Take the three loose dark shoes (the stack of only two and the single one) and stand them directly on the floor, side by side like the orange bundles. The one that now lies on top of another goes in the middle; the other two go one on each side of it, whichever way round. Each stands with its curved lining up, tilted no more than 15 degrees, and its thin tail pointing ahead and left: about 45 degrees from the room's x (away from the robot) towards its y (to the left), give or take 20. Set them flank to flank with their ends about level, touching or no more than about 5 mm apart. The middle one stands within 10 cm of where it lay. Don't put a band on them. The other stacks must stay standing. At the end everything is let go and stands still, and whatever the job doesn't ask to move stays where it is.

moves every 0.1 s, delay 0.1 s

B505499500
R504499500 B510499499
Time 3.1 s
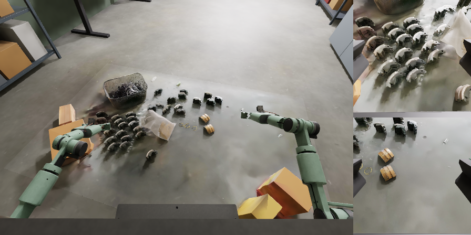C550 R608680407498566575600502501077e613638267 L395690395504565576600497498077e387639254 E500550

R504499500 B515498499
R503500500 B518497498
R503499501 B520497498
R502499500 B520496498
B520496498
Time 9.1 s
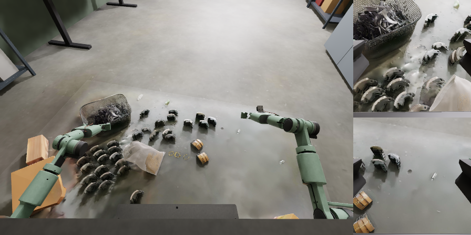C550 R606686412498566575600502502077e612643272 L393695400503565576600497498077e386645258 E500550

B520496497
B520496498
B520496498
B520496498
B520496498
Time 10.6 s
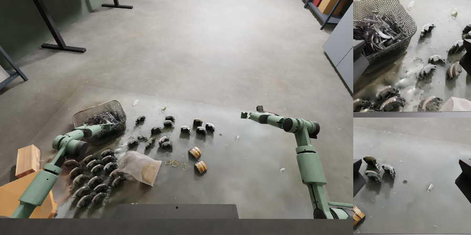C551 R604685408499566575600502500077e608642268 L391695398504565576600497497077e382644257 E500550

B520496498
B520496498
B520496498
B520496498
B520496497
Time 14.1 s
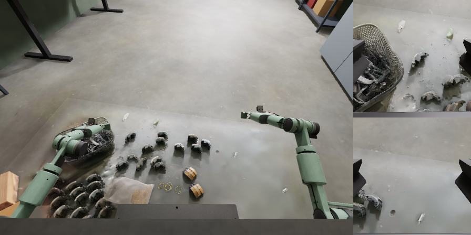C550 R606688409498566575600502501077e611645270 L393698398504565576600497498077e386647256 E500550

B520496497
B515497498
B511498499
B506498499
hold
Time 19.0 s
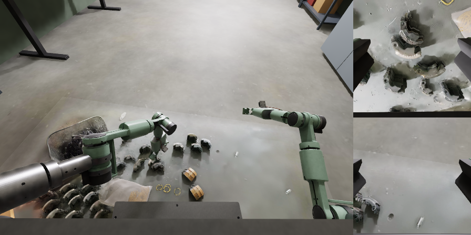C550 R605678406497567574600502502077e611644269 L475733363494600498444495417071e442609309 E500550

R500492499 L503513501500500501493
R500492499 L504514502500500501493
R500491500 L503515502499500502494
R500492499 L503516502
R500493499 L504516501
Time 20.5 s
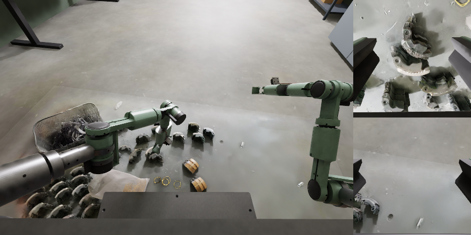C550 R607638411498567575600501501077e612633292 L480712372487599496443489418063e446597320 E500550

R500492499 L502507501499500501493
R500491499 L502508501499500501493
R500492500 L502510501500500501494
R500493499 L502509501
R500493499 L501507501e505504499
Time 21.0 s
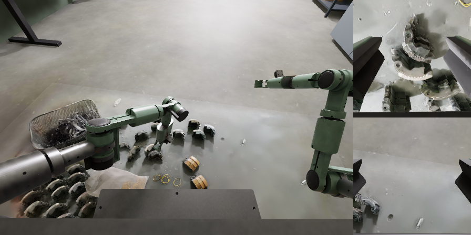C549 R607629413498567575600501501077e613630299 L481707372486599495444488418055e448594321 E500550

R500494500 L501507501499500501500
R501494499 L501505500
R500496500 L502507501
R500496500 L502506501
R500496500 L501506501
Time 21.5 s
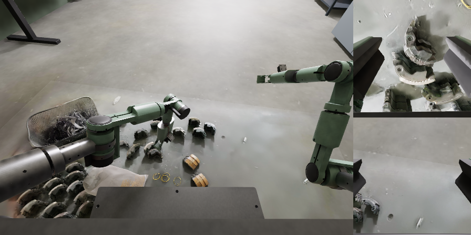C550 R605623410498567575600501502077e612627300 L480704369485599495445487418055e448592319 E500550

R500495499 L501504500e506502499
R500496500e500505514 L501505500500500501500
R500497500 L501506501
R500497499e501506514 L501505501
R500498500 L501505501499500501500
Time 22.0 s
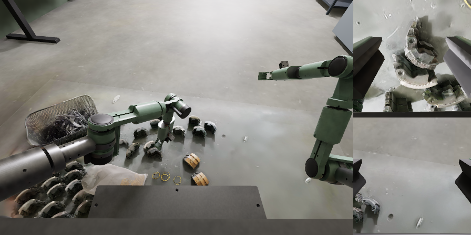C550 R605620412497567575600501502077e612627306 L481704371484599495445487418055e449592320 E500550

R500498500e501506515 L501505500
R500498500 L502506501
R500497500e500501508 L501503500
R500497500 L500502500e501498501
R500496499 Le501495500
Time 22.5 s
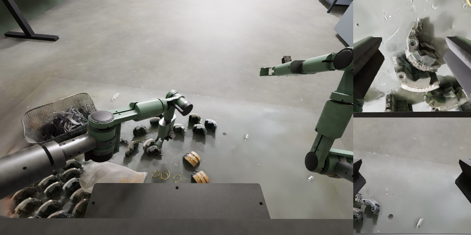C549 R602613411498567575600501501077e609622308 L478699370483598494444485418055e446588321 E500550

R500495500
R500496500
R500498500
hold
hold
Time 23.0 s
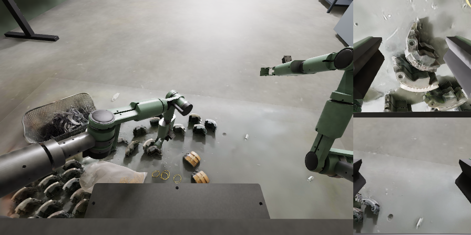C549 R602613411498567575600501501077e609622308 L478699371483598494445485418055e446587321 E500550

hold
hold
L498505501501500498492
L495510501502500495492
L491510500502500495493
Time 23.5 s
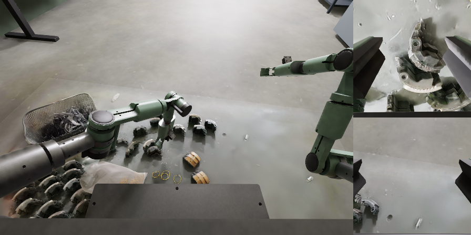C549 R603613411499566575600501501077e609623308 L478702371486599495444488418051e444588322 E500550

Re500501503 L490510500502500495500e433501539
R500503500e500506504 L487511504502501494500e446505528
R500504500e500506503 L493508501502500496500e467505516
R500505500 L493511502501500497496
L495513501501500497500
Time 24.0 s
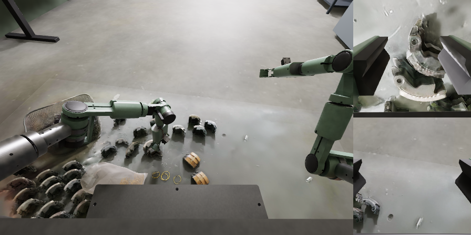C551 R606617409498566575600501502077e613625305 L478711369496600499443497418046e425593329 E500550

L494515500501500497500
L494514500501500496500
L496508500
L498508500
L500511499
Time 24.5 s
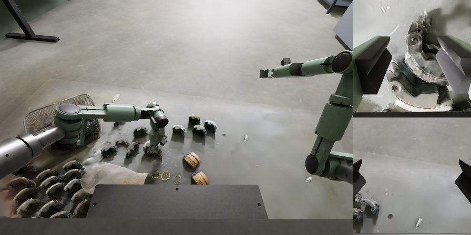C551 R606617409498567575600501502077e613626304 L476716370500600500443500418042e420596329 E500550

L500512498
L500510499
L500509499
L500509499
L500508499
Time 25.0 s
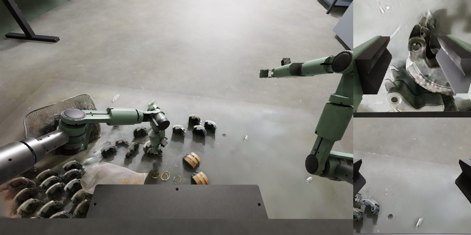C551 R606617409498567575600501502077e613626304 L476720370500600500443500418042e424598327 E500550

L500507499
L500507499
L500506499
L501505499
L500505499
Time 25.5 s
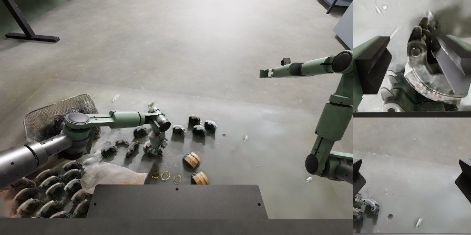C551 R606617409498567575600501502077e613626304 L476723370500600500443500418042e427600324 E500550

L500505499
L500505499
L500506499
L500506500
L500505499
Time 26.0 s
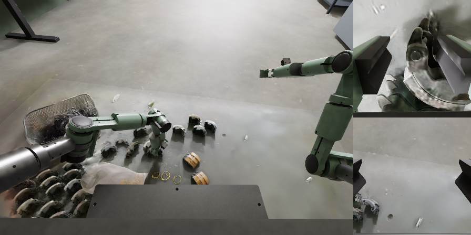C551 R606617409498567575600501502077e613626304 L476726370500600500443500418042e430601322 E500550

L501505499e506500498
L500505499
L500505500
L500503500
L502501498
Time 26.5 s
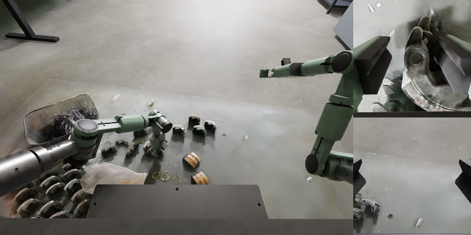C551 R606617409498567575600501502077e613626304 L476728370500600500443500418042e433602320 E500550

hold
hold
hold
L498502497500500500466
L497502494500500500466
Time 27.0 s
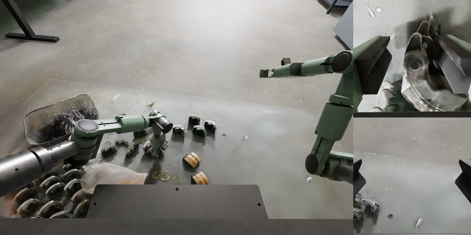C551 R606617409498567575600501502077e613626304 L476728369500600500443500418037e433602320 E500550

L497501496500500500476
L498501499500500500492
L499501500500500500492
L500501500500500500492
hold
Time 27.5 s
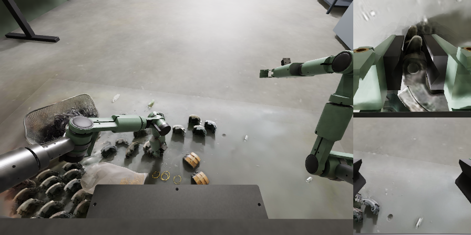C551 R606617409498567575600501502077e613626304 L476728367501600500444501417017e429602322 E500550

hold
L502501497
L503500494
L505500493
L505500493
L507500493500499500490
L508500493500498500490
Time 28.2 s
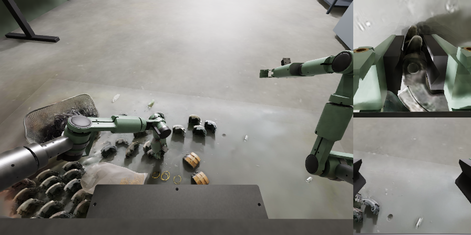C551 R606617409498567575600501502077e613626304 L477728365500600500444500417017e428601323 E500550

L509501493500497500490
L510500492500497500490
L510500492500497500490
L510500493500497500490
L510501493500497500490
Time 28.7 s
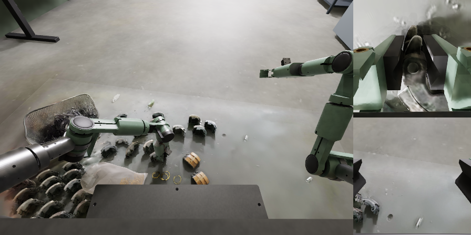C551 R606617409498567575600501502077e613626304 L482728360500600500449500414017e430601322 E500550

L509501492
L508501493e506497500
L508501493e507497500
L508501493
L508502493
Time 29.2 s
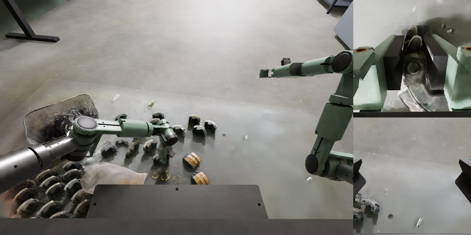C551 R606617409498567575600501502077e613626304 L486728357500600500450500413017e433601321 E500550

L504501496500500500519
L502500499500499500519
L500500500500500500517
L500501500500500500506
L501497500
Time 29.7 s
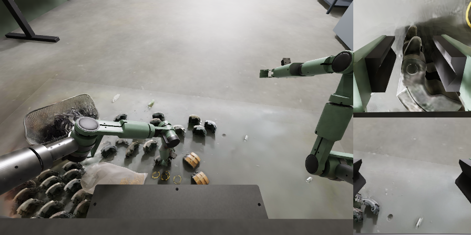C551 R606617409498567575600501502077e613626304 L488728355500600500451500413034e434600321 E500550

L500493500
L500485500
L500479502
L500471503501500500508
L500466501500500500508
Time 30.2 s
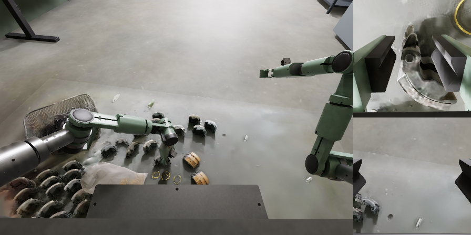C551 R606617409498567575600501502077e613626304 L488720354500600500451500413036e429594327 E500550

L499461503500501500514
L499458503501500500510
L500474503501500500507
L500493502
hold
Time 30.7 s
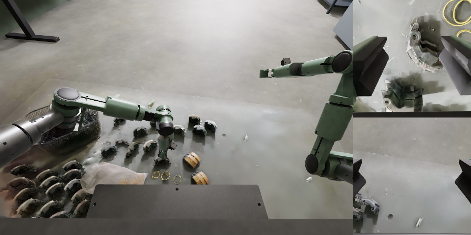C551 R606617409498567575600501502077e613626304 L488704356500600501451501413048e421585335 E500550

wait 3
L487502510499494500500e490502502
L452505535498477499500e461506506
L406508560498458499500e427510507
L365508570499447500500e405510502
L346506562500446502500e401506493
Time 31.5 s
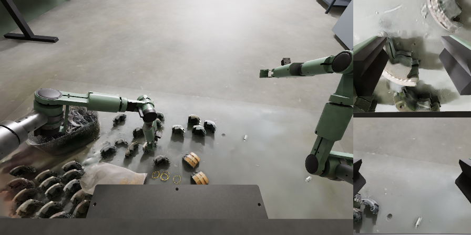C551 R606617409498567575600501502077e613626305 L462706373502600499492499400048e404587336 E500550

L356502545501454502500e415501487
L403500523501470502500e445499488
L459499508500488501500e478500494
L493500501
hold
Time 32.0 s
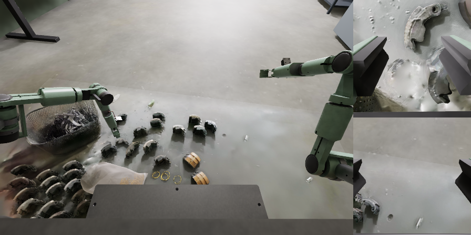C551 R606617409498567575600501502077e613626304 L412707390499600500547501412048e373588333 E500550

hold
hold
L499507499
L499513499500499500500
L499515499
L499515499500498500500
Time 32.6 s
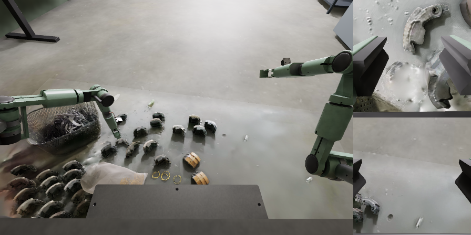C551 R606617409498567575600501502077e613626304 L412710390500600500548501412048e374590332 E500550

L499515499
L499515499500498500500
L500514499
L500510499
L500509499
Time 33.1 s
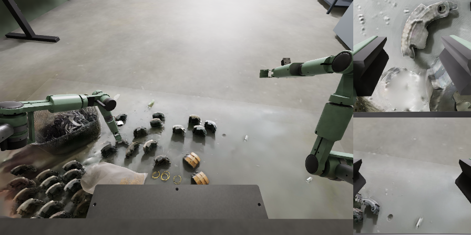C551 R606617409498567575600501502077e613626304 L412717389499600500551501414048e378594331 E500550

L500509500
L500509500
L500509500
L500508499500499500500
L500507499
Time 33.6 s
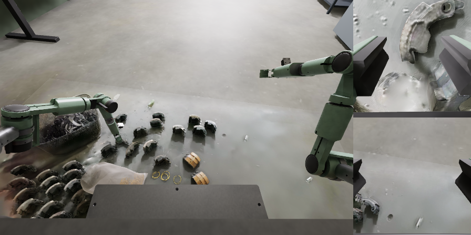C551 R606617409498567575600501502077e613626304 L412721389499600500551501414048e381596330 E500550

L500507499
L501506500
L501505500
L500505500
L500505500
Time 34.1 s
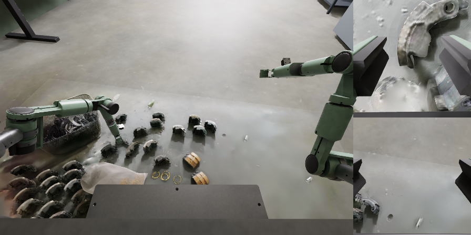C551 R606617409498567575600501502077e613626304 L411724389499600500551501414048e383598330 E500550

L500505500
L500505500
L501505500
L501505500
L500505500
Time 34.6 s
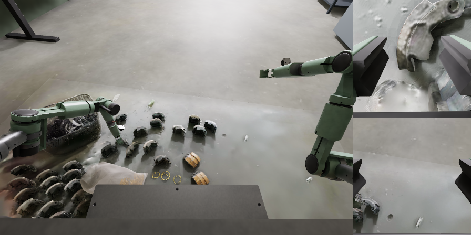C551 R606617409498567575600501502077e613626304 L411726389499600500551501414048e386600329 E500550

L500505500
L501505500
L501504500
L500502500
hold
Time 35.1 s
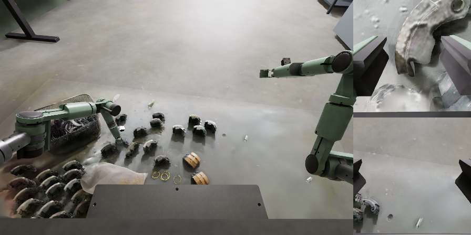C551 R606617409498567575600501502077e613626304 L411728389499600500551501414048e389601328 E500550

hold
hold
L500501500500499500472
L500501500500499500472
L500500500500500500479
L500500500500500500487
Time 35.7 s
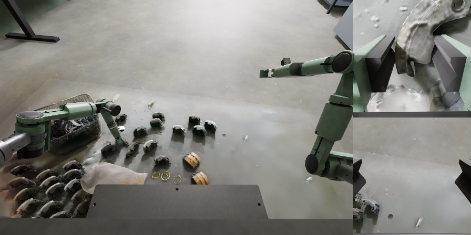C551 R606617409498567575600501502077e613626304 L411728389499600500551501414034e389601328 E500550

L500501500500499500487
L500501500500499500487
L500497500
L500493500
L499484500
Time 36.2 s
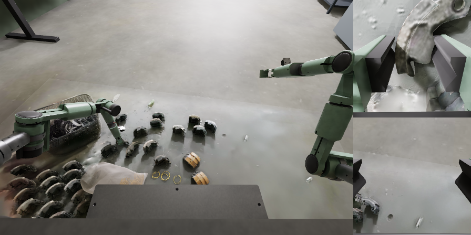C551 R606617409498567575600501502077e613626304 L412728388500600500552500415034e387600329 E500550

L499477500
L498465502
L498457502
L497455503
L499456502
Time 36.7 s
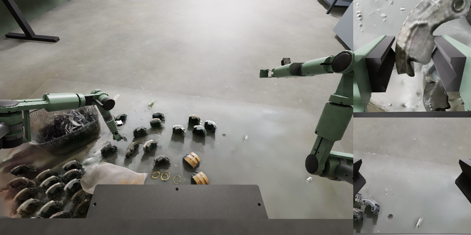C551 R606617409498567575600501502077e613626304 L412712388500600500552500415034e374591332 E500550

L499474502
L499493502
hold
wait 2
L504501498e501501500
L515503492e506504500
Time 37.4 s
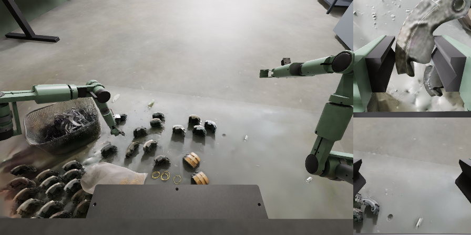C551 R606617409498567575600501502077e613626304 L412702389500600500552501415034e370585333 E500550

L529506485499499500490e514508501
L543508477498498501490e523512502
L553508471498497501490e530514501
L561508466498497501490e534516500
L565506463499496501490e538517499
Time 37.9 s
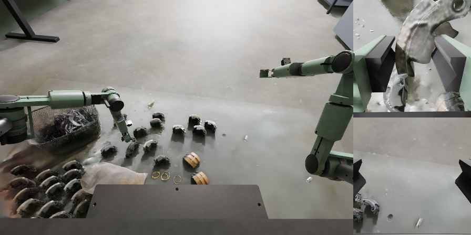C551 R606617409498567575600501502077e613626304 L432705378498600498557499418034e379590333 E500550

L568504459500496501490e539516497
L567501458500496500490e539516495
L564499459501496500490e538515493
L559497460501496499490e536513493
L553495463502497499490e531511492
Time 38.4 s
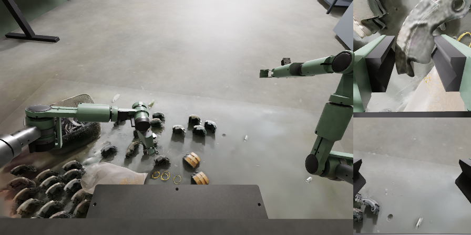C551 R606617409498567575600501502077e613626305 L465706357498600498564500424034e398598331 E500550

L543495470502497499490e526509493
L532495477501498499490e519506494
L518497487e511503497
L507499495e503502499
hold
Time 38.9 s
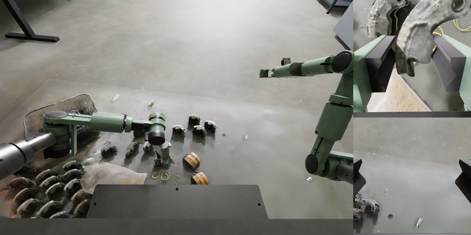C551 R606617409498567575600501502077e613626305 L482704345499600500568501426034e409601328 E500550

hold
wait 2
L497504504
L494508508
L493509510
L493509509
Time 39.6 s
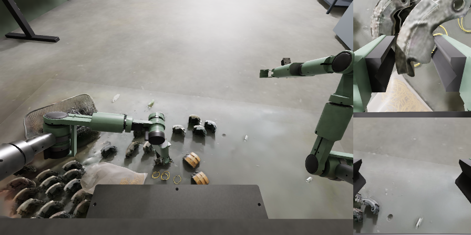C551 R606617409498567575600501502077e613626305 L481705347499600500568501426034e409601328 E500550

L494508508
L494508508
L495507507
L497505505
L497504504
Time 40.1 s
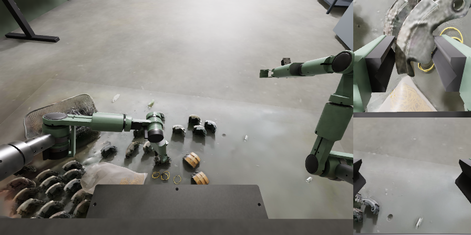C551 R606617409498567575600501502077e613626305 L478709351499600501568501426034e408602328 E500550

L497505504
L497506504
L497505504
L497505504
L498504504
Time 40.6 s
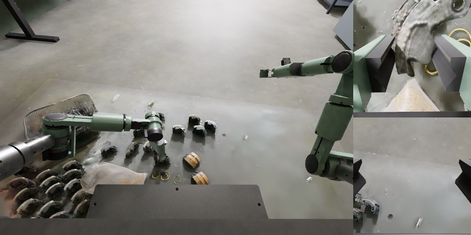C551 R606617409498567575600501502077e613626305 L476711354499600501568501426034e408602327 E500550

L498504503
L498504502
L498503502
L498503503
L499503502
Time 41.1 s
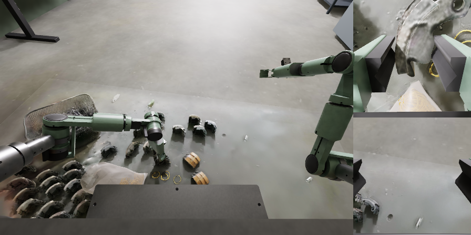C551 R606617409498567575600501502077e613626305 L475713355499600501568501426034e408603327 E500550

L499504501
L500504501
L500505501
L500505500
L500505500
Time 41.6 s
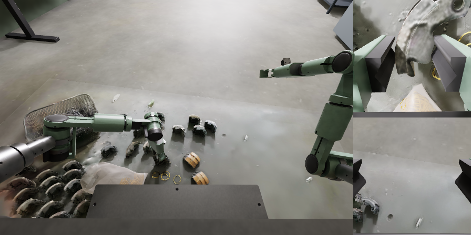C551 R606617409498567575600501502077e613626305 L475715356499600501568501427034e409603327 E500550

L500504500
L500502500500500499527
L500501500500500499527
L500501500500500500523
L500501500500500500507
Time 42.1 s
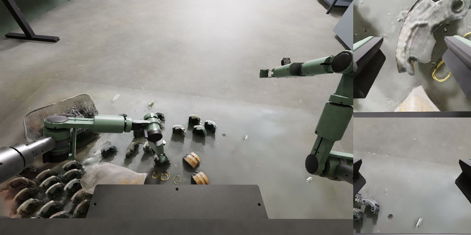C551 R606617409498567575600501502077e613626305 L475716356500600500568501427059e409604326 E500550

hold
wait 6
L499504499
L499507499
L499509499
L499509499500499500500
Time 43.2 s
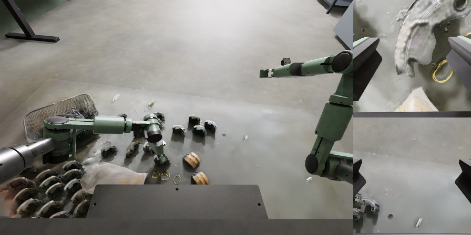C551 R606617409498567575600501502077e613626305 L474718355500600500568500427059e409605326 E500550

L499509499
L500508499
L500509499
L500509500
L500510499
